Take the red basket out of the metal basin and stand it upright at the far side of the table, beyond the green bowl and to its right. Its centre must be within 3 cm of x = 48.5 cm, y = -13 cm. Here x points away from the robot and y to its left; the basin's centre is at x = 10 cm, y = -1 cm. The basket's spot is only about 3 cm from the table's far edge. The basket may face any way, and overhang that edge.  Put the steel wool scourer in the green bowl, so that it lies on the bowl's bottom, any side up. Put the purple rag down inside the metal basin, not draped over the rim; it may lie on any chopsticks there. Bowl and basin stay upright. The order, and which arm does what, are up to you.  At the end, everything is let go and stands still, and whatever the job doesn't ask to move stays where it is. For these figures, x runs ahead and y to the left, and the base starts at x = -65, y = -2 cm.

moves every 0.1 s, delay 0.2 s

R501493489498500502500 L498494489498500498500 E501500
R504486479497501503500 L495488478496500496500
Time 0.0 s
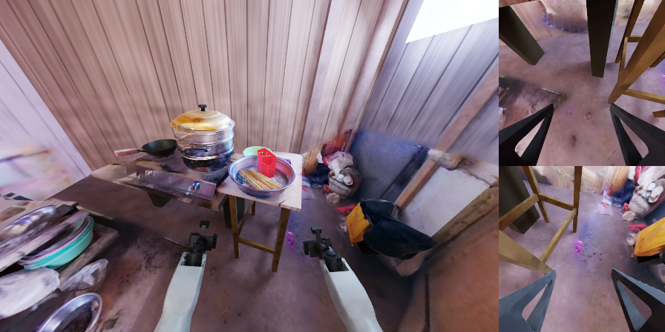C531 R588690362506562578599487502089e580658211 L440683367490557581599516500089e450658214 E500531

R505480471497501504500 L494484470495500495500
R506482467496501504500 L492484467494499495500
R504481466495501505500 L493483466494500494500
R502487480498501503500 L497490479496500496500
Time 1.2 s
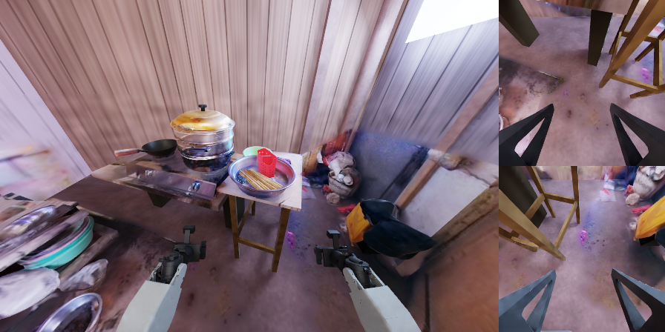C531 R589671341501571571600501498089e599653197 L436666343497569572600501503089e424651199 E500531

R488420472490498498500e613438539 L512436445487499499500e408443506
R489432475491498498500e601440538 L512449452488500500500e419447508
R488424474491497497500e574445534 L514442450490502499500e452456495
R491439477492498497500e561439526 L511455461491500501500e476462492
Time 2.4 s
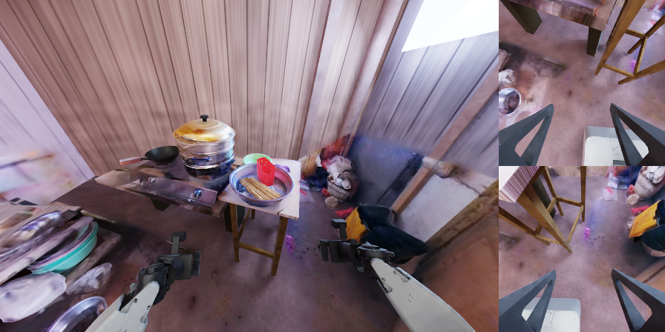C531 R583643336497578562600501502089e636633212 L442644322496579561600499508089e401632194 E500531

R499479499 L503481494498499500500
R502490500 L503493499495498500500
R498472497498500499500e500468499 L504474490499499498500
R498471496e498469499 L503472491499499499500
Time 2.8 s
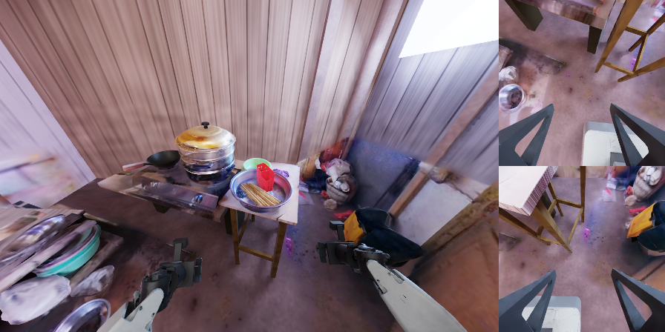C531 R581649330499579562600501501089e632636206 L442653314496581559600499508089e402636187 E500531

R499479499 L503480494497498500500
R496467498499501500500 L505475487498499498500
R497472497e494472500 L504474489499499499500
R498479499 L504481494497499500500
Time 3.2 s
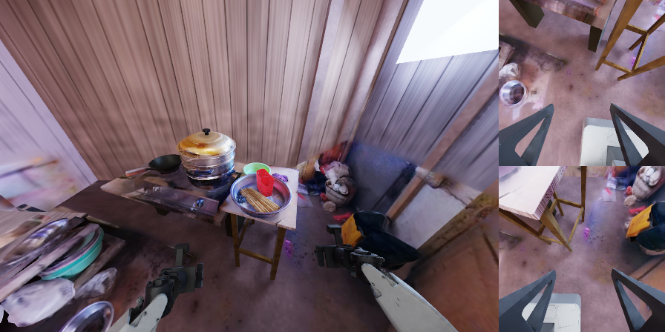C531 R583651328498580560600501502089e635635204 L446655310494582557599499511089e409636182 E500531

R494468497498500500500 L504475488498499498500
R497472497e498469500 L503473491499499499500
R499479500 L503480494497499500500
R492469497499499498500 L505475487498499498500
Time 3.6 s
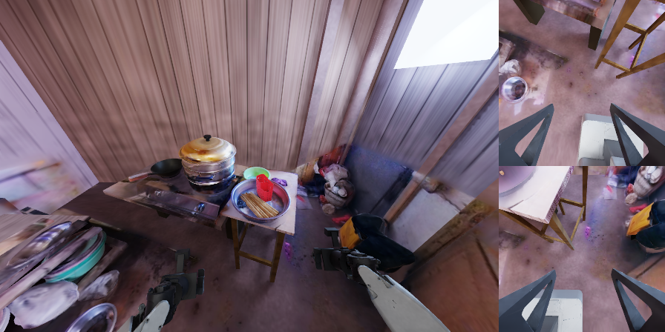C531 R578654328498581558600502501089e629638205 L444658309494583555599499512089e408637181 E500531

R491475497e496471500 L503474490499498499500
R495480499 L503481494497499500500
R490469497498499500500 L505475487498499498500
R493473497e498469502 L503473490499499499500
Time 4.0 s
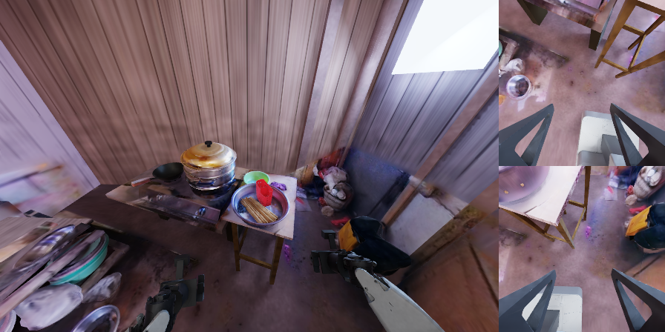C532 R575658327497582557600500504089e629639206 L444663303493584553599500515089e412638175 E500531

R496480500 L504480494497499500500
R485473499500498499500 L505475488498499498500
R487477498e505465506 L503474491498498498500
R492482500 L503480494497499500500
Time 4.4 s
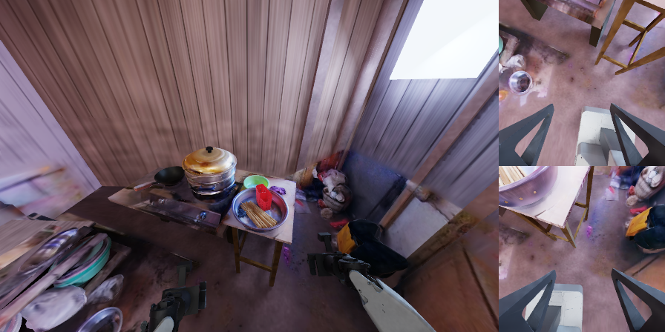C531 R572660326498583555600500504089e626638205 L445666302493586550599500514089e412636174 E500531

R487471499500497499500 L504474488498499499500
R494475500499498497500e509462510 L504473491496498499500
R474470498499494500500 L506462483500499498500
R481477500500496501500 L503474488498499499500
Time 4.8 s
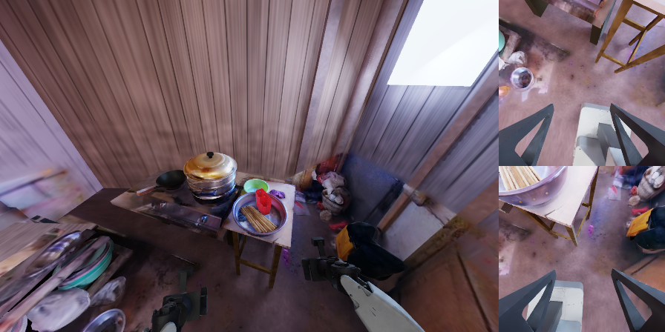C531 R571663322496584554600500508089e633636204 L452666294493587548599499517089e422635167 E500531

R497484503e516456512 L504482493495499500500
R485480500500497499500e513459519 L503474488498498499500
R487482498499495497500 L503473491499498499500
R497481506 L505481494496499500500
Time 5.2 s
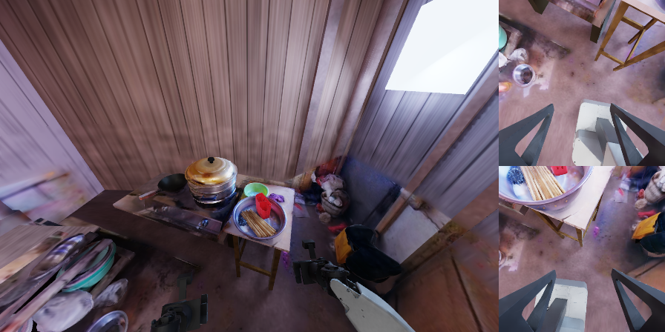C531 R560673322492585553599502513089e631640210 L450674293492589546598499517089e422638166 E500531

R488484503501497500500e503464512 L502482492497499500500
R490491499e506462512 L501481496497499500500
R480486498499495500500 L505473492497498499500
R479480504501495498500 L504470487
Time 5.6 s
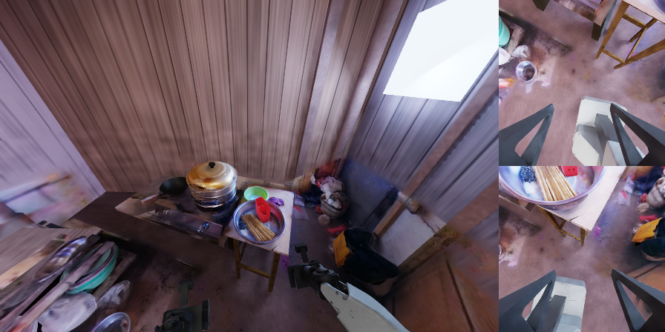C531 R550675321489585552598501519089e630634215 L449673289491590543598500520089e423634162 E500531

R484482504501497499500 L504477489496499499500
R490487502e501475509 L502485494497499500500
R487488501501497500500e500475512 L501486497498499500500
R478490500500493498500 L503484496498499499500
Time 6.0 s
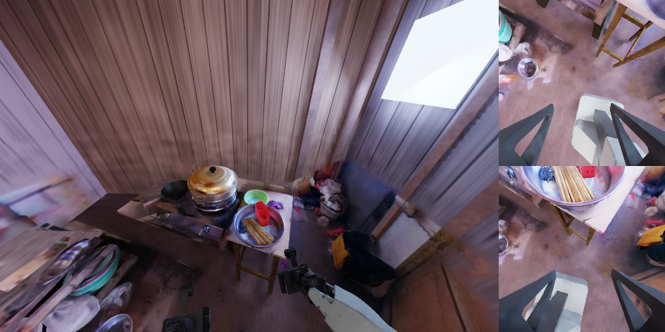C531 R545688322486585551597501524089e629643218 L452683286491591541598500520089e427641160 E500531

R469485502501492499500 L504482493497499499500
R477484503501496500500 L502485496
R477484502500496500500e492491515 L501491498e503488498
R473487500500494500500e491497519 L501496500
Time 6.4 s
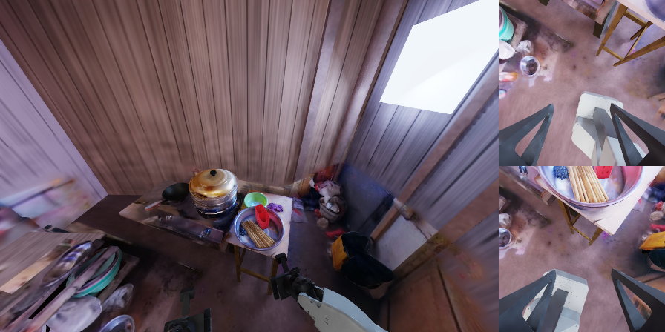C531 R531690320483586549594501533089e623640224 L448681285490592539597501522089e426637159 E500531

R466488500500492500500
R479490504501495500500
R479490503501496500500
R479492500500495499500e495497520
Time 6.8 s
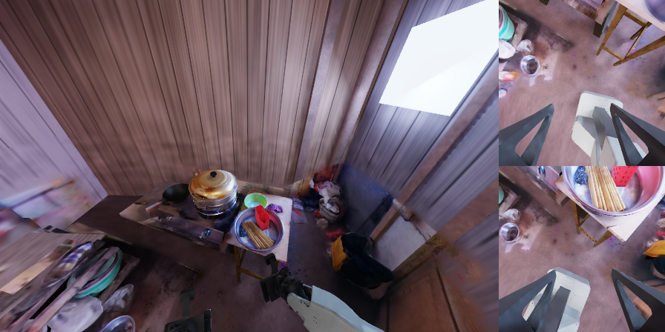C531 R524690314478586547591501541089e622644224 L452684279490592539597501522089e430639154 E500531

R478493499500495499500e496495523 L500498500
R482491504501496500500
R489490508502498500500
R496495505
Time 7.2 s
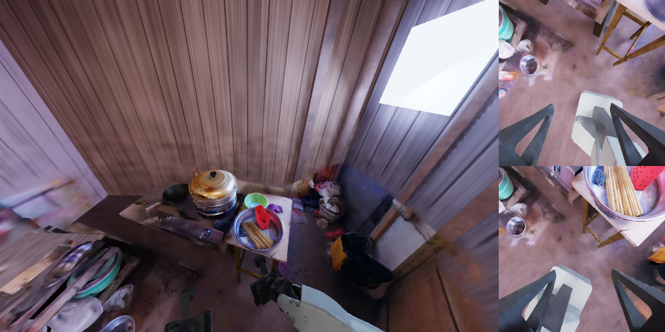C531 R514689312475586543588502548089e619645230 L452684279491592538597500522089e430639154 E500531

R496497501500499499500e505491515 L500498500
R495498500500498499500e506489519
R495495504
R501492511503500499500
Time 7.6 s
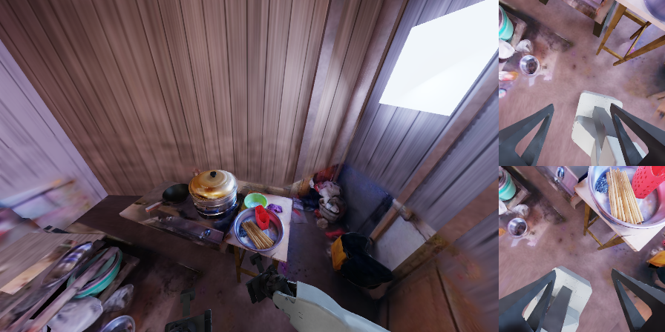C531 R509688311473586543586502550089e618644234 L453684279491592538597500522089e430639154 E500531

R498496505
R496497501500499500500e504490516
R496498500e506488518 L500498500
R501495506
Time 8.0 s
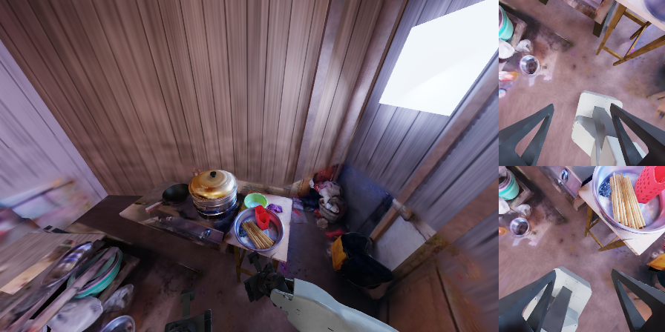C531 R508686313473586543586501552089e618643238 L453684279491592538597500522089e430639154 E500531

R507493512503501499500
R507498505 L500498500
R505499503
R504499502
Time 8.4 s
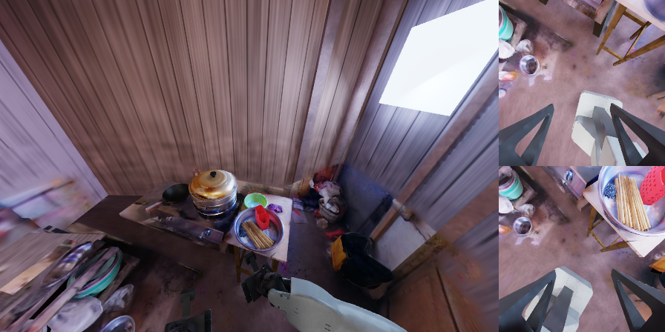C531 R505685313471586543585502553089e618641242 L453684279491592538597500522089e430639154 E500531

R504499501 L500498500
R503499501
R502499501
R501498500
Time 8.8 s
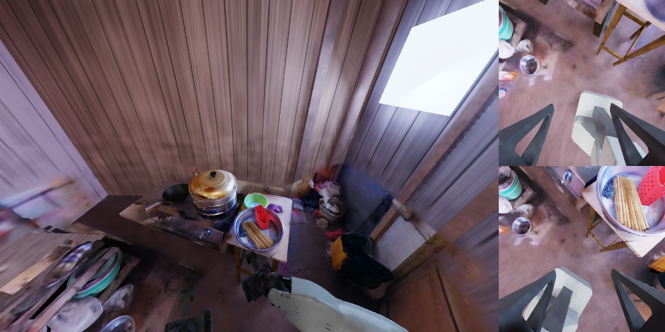C531 R506685313472586543585501553089e619641243 L453684279491592538597500522089e430639154 E500531

R501498500
hold
R500498501
R500498500
R500498500
R500498500 L500498500
R500498500 L500498500
R500498500 L500498500
R500498500 L500498500 E500655
R500498500 E500655
E500610
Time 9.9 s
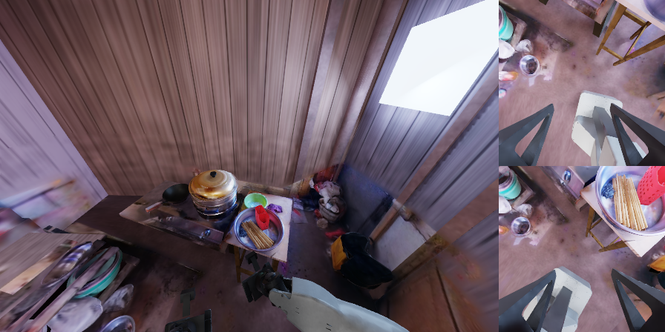C531 R506686313472586543585501553089e619641242 L453684279491592538597500522089e430639154 E500535

R500498500 L500498500 E500538
R500498500
hold
R500498500
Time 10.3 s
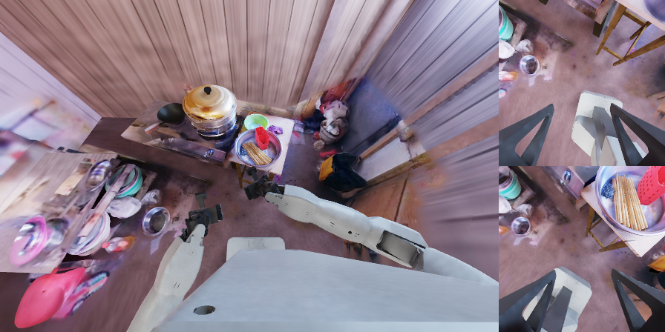C562 R506678315472586543585501553089e618634245 L452677281491592538597500522089e430632156 E500562

B505499501
B510498501
R500498500 L500498500 B515497500
R500498500 B518496500
L500498500 B519495500
B519495500
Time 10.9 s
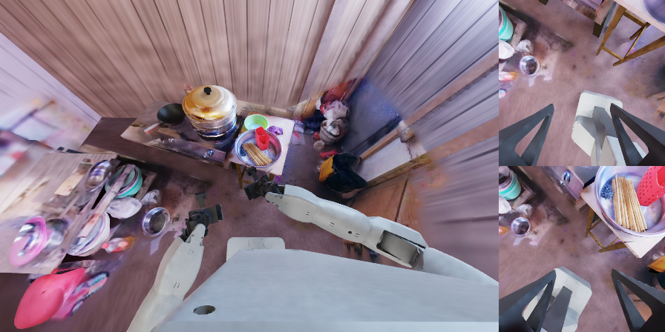C562 R506676317472586544585501552089e618632245 L452675283491592538598500522089e429630157 E500562

B519494500
R500498500 L500498500 B520494500
B520494500
R500498501 L500498500 B520495500
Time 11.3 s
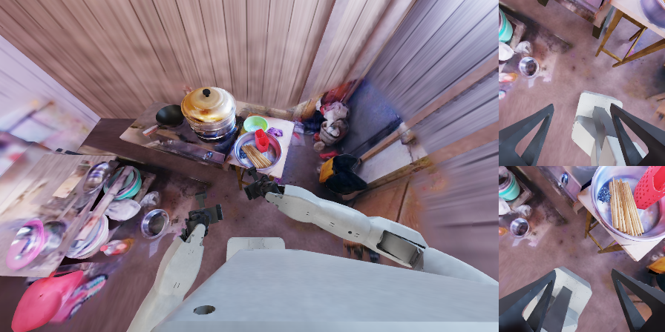C562 R506675315473586544586501552089e617630242 L451673281491592539598500521089e428628156 E500562

B520495500
R500498500 B519495500
R499498500 B519495500
B519495500
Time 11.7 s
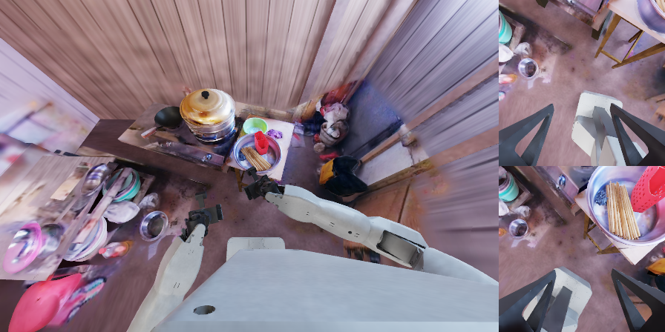C562 R505676314472586544585501552089e617631243 L451674281491592538598500522089e428629155 E500562

R499498500 B520495500
B520494500
B520494500
B520494501
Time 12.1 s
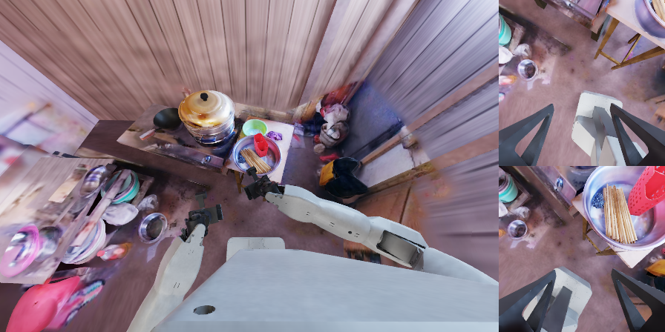C562 R504676315472586543585501553089e617631244 L450674281491592538598500522089e428629155 E500562

L500498500 B520495500
B519495500
B519495500
B519495500
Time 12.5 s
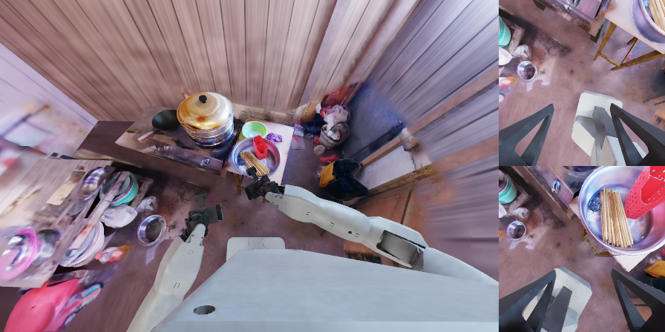C562 R505677315472586543585501553089e618632245 L451675281491592538597500522089e430630155 E500562

B519495500
L500498500 B520494500
R500498500 B520494500
L500498500 B520494500
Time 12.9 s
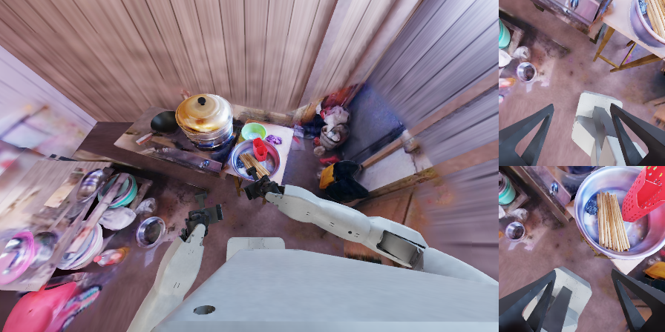C562 R507676316472586543585501553089e620632246 L453675282491592538597500522089e431630157 E500562

B520495500
B520495500
L500498500 B519495500
B519495500
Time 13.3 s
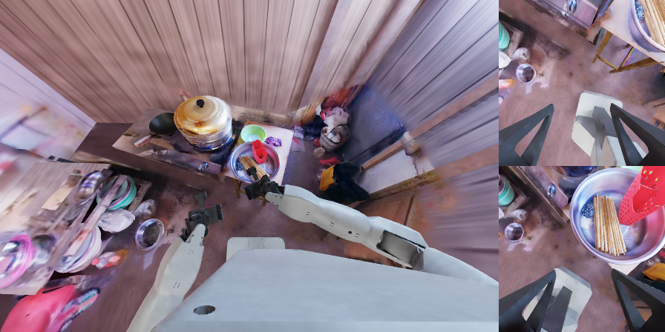C562 R502676313472586544585501552089e614631241 L448674279491592538598500522089e425629153 E500562

L500498500 B519494500
B520494500
B520494500
B520495500
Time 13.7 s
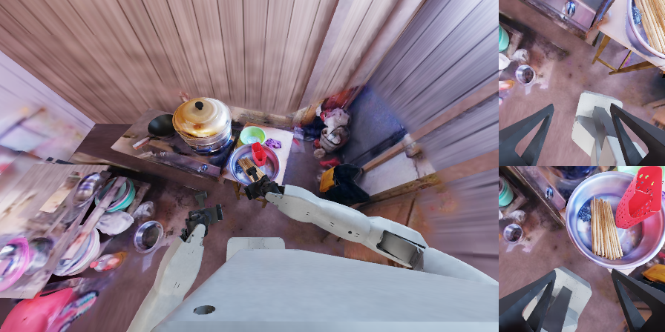C562 R506676318472586544585501552089e618631246 L452674284491592538598500521089e428629159 E500562

R500498500 B520495500
L500498500 B519495500
B519495500
R500498500 B519495500
